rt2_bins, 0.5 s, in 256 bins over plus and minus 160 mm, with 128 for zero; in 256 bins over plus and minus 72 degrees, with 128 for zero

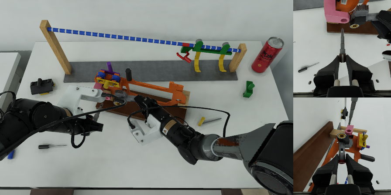R 323 23 118, 74 63 -22, 6 27 96, 18. L 237 167 123, 27 -25 -93, -25 -95 18, 18. Camera -4 -7 705, 50 2 -87, 1 -100 -1

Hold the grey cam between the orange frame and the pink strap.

0 129 128 127 128 128 128 242 128 128 128 128 128 128 244
